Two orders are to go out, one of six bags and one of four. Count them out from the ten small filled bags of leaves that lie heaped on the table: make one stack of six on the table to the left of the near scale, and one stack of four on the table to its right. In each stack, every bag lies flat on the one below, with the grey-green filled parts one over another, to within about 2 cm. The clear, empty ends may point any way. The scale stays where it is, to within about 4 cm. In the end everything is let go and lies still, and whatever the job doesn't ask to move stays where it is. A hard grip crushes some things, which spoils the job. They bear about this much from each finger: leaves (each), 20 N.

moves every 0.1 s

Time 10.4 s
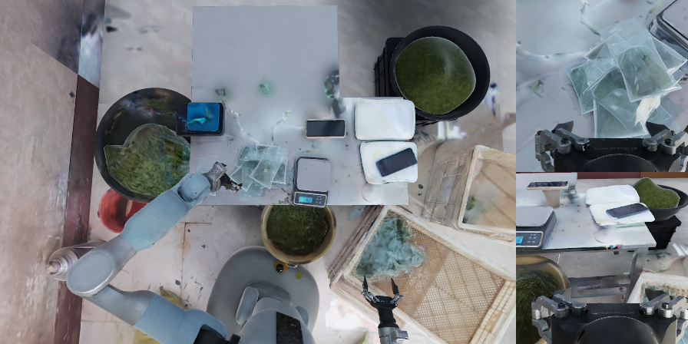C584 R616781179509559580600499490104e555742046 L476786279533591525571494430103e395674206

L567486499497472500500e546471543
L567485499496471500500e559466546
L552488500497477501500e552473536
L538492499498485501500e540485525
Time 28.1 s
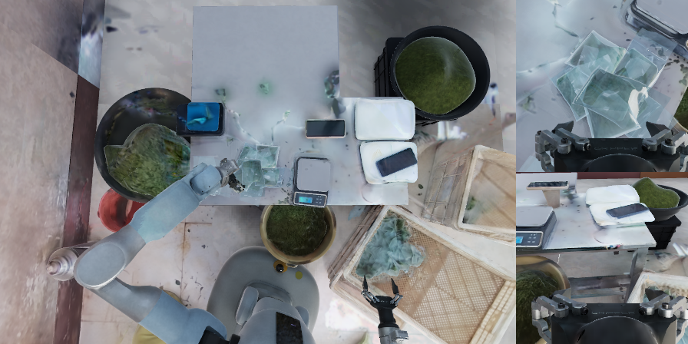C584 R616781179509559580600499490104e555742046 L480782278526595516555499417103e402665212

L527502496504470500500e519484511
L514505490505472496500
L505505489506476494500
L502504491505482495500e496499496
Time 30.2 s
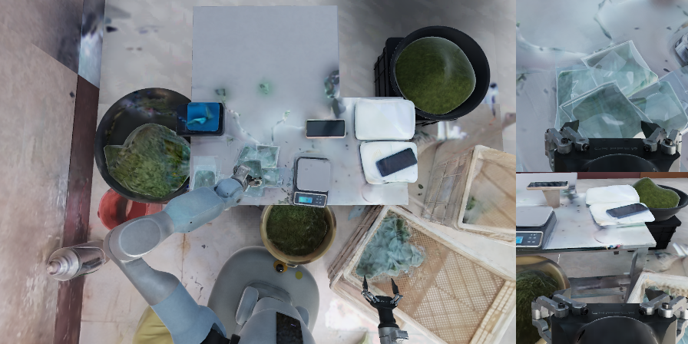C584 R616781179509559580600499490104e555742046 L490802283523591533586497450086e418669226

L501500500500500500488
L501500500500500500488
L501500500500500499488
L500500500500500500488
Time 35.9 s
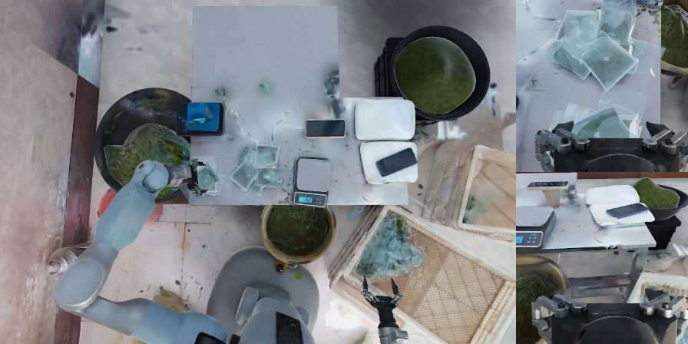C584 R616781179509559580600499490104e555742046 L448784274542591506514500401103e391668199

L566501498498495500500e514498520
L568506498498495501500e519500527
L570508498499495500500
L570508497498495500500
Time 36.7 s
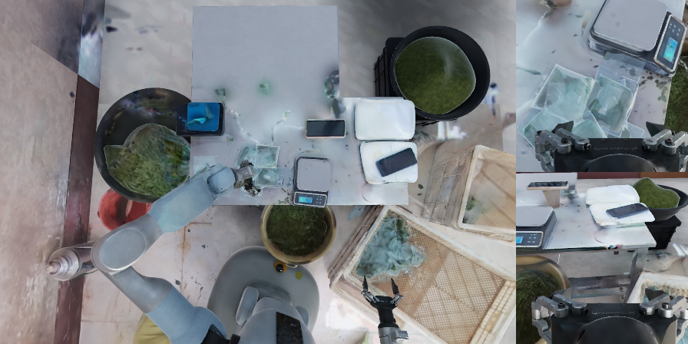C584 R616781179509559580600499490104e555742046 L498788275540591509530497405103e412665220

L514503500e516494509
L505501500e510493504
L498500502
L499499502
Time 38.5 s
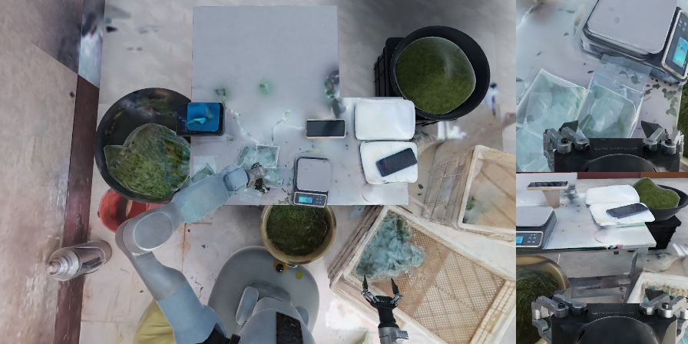C584 R616781179509559580600499490104e555742046 L508803276540591509530496405091e425670230

L506519501
L502512500499500500494
L501503500499500500494
L501500501500500500488
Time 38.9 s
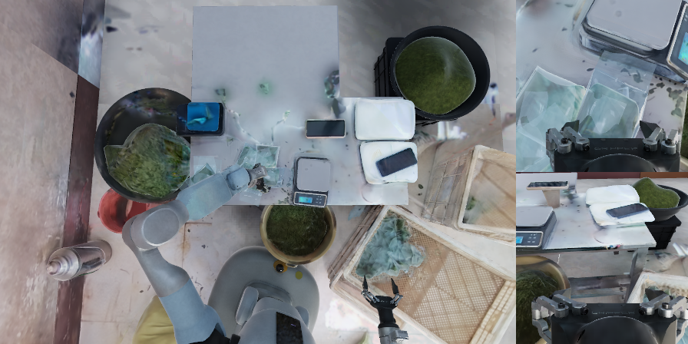C584 R616781179509559580600499490104e555742046 L509806276540591508530496405085e428673232

L501500500500500500488
L501500500500500500488
L500500500500500500488
L500500499500500500488
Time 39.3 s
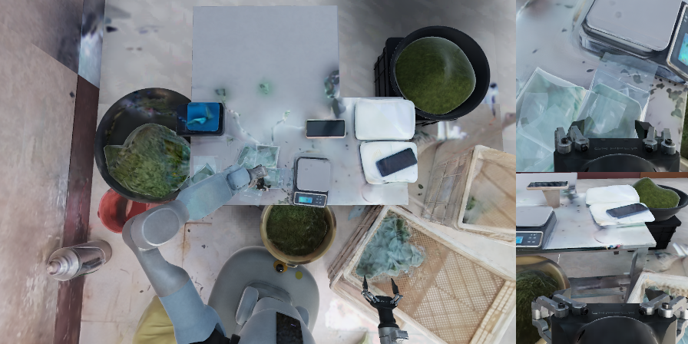C584 R616781179509559580600499490104e555742046 L509806276540591508530496405069e428672232

L500500499500500500488
L500500500500500500488
L500500500500500500488
L500500499500500500494
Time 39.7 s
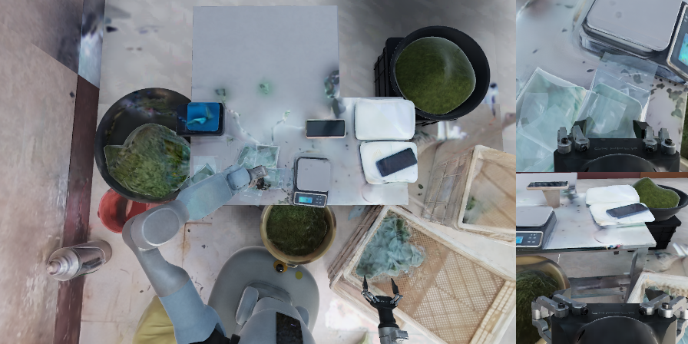C584 R616781179509559580600499490104e555742046 L509806276540591508530496405065e428672232

L500500499500500500494
L500500500500500500494
L500500500500500500504
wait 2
L500493500
L500486500
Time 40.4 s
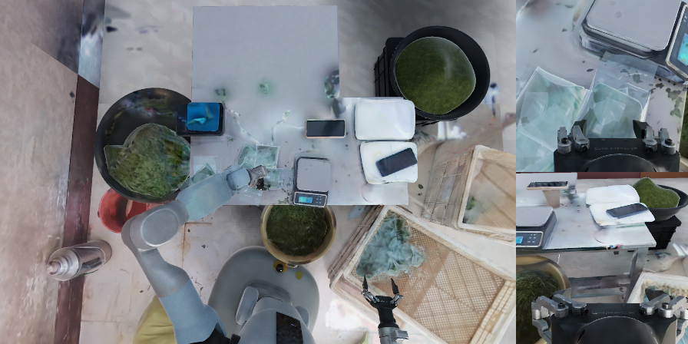C584 R616781179509559580600499490104e555742046 L509805276540591508530496405065e427671231

L498472501
L496462500
L483458501501501499500
L470460499501503499500
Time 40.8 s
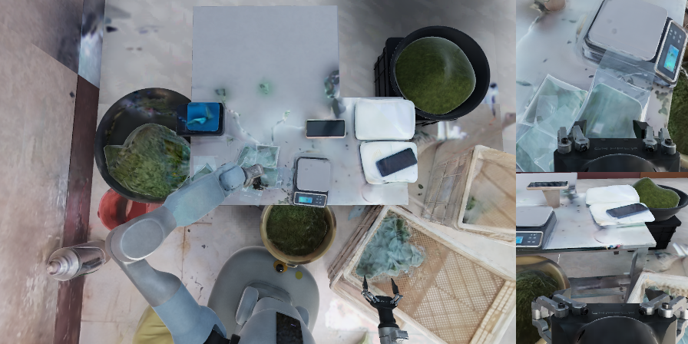C584 R616781179509559580600499490104e555742046 L504790275540591508528496404065e419665224

L452472499501504500500
L443481499502505500500
L434489498501505499500
L433491498501505499500
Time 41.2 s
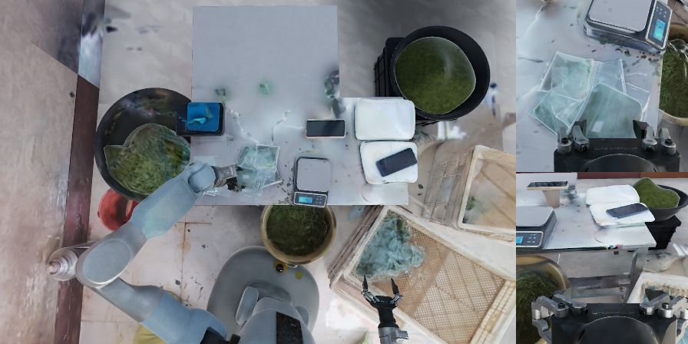C584 R616781179509559580600499490104e555742046 L479784274541591505519497402065e404663211

L430491501502504500500
L431490502502504499500
L433491502502504499500
L434491503502504500500e473521468
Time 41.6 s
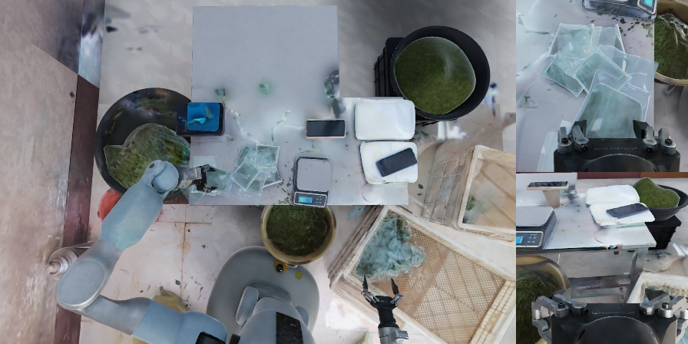C584 R616781179509559580600499490104e555742046 L451781272542591503510498401065e391667198

L451492503e480519476
L467494505501500499500
L484496503
L493498503
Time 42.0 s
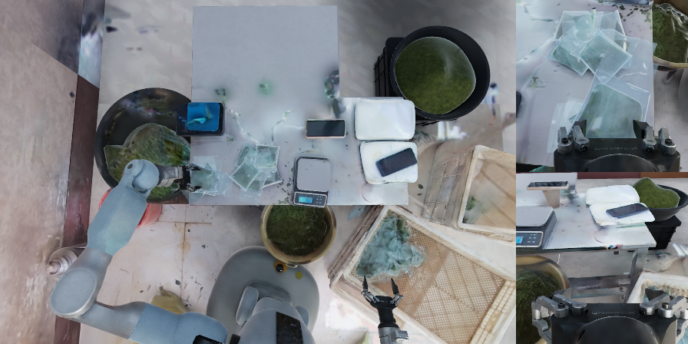C584 R616781179509559580600499490104e555742046 L440779273542591503509499400065e387671192

hold
hold
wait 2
L499509501
L498519502
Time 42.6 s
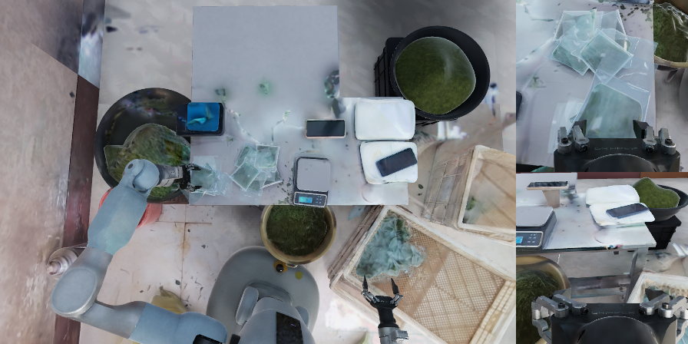C584 R616781179509559580600499490104e555742046 L440781274542591503509500400066e387672193

L497527501
L497529502
L498524501
L499518500
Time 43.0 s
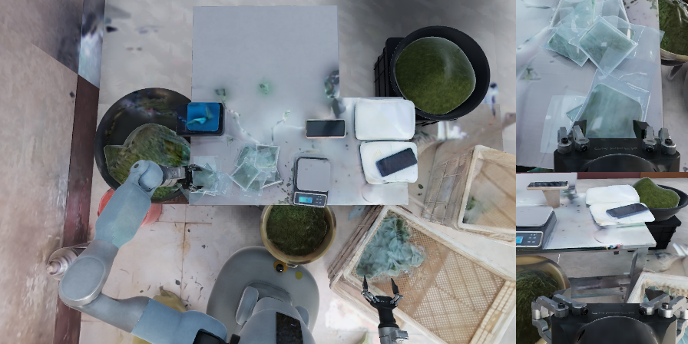C584 R616781179509559580600499490104e555742046 L439791274542591503509499400066e389674198

L500509500500500500525
L499503500500500500525
L500500502501500500519
L500500501501500500505
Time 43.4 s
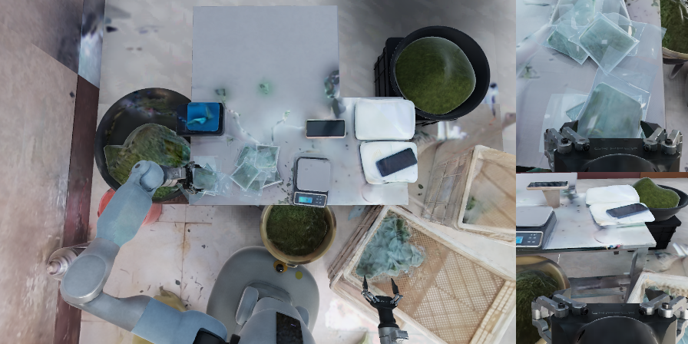C584 R616781179509559580600499490104e555742046 L439792274542591504509500400089e389674198

hold
hold
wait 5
L500491500500500500505
L500481500500500500505
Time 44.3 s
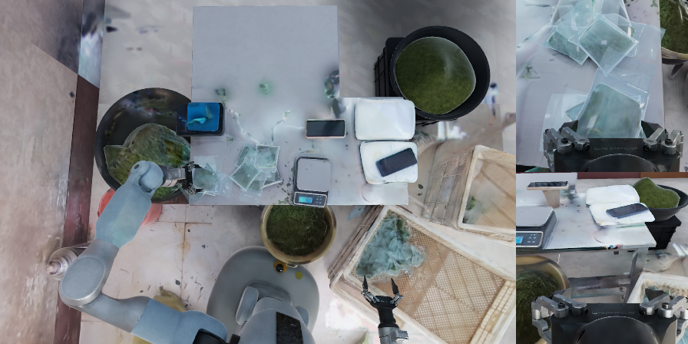C584 R616781179509559580600499490104e555742046 L438790274542591504509500400092e389674197

L509470504500498500513
L516466506500496500510
L533478511499486499507
L545492515498475498500
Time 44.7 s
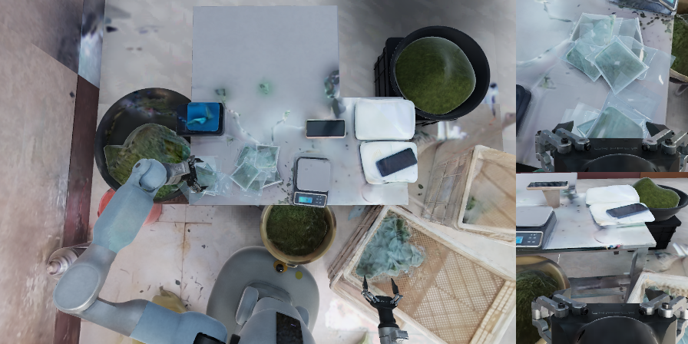C584 R616781179509559580600499490104e555742046 L447780279541590511527499404103e389671196

L554505512496473499500e509501516
L558511513496474499500
L560514513497475499500
L559516512496474499500
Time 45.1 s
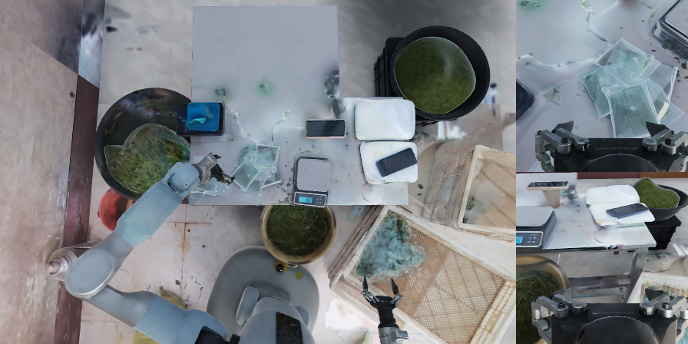C584 R616781179509559580600499490104e555742046 L470784287536590524565494424103e396671206

L560515512496474499500e544487544
L558515513496474500500e553485546
L554515514497475501500
L552514514497476500500
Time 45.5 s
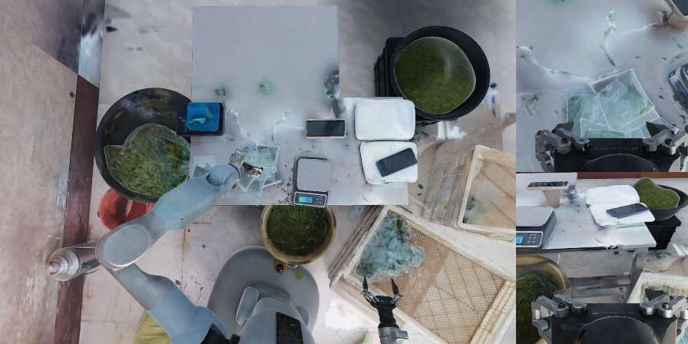C584 R616781179509559580600499490104e555742046 L494789293526591532590490457103e415667223

L538510511498482500500
L527506509499489500500
L512504506500494500500
L504501503
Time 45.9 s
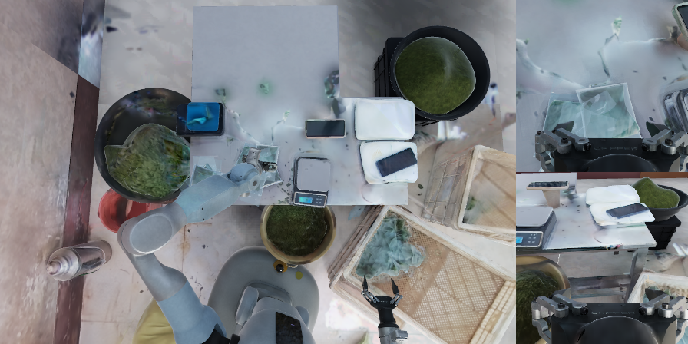C584 R616781179509559580600499490104e555742046 L503791296521592534595489470103e426669230

hold
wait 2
L503509505499500499495
L506518509498500499495
L507526512498500500488
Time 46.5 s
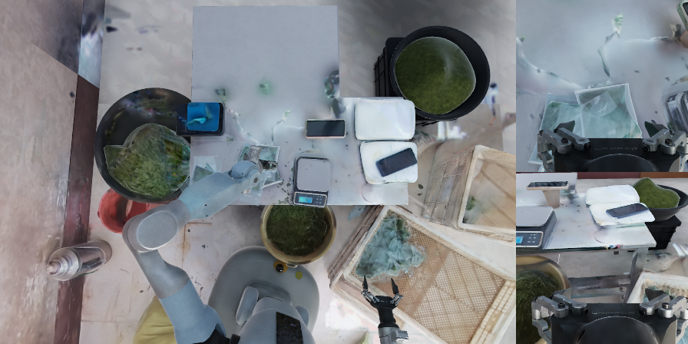C584 R616781179509559580600499490104e555742046 L504796298522592533595488471098e429672232

L509529514498500499491
L507526512499500499494e512523510
L504522510e508522507
L506519507
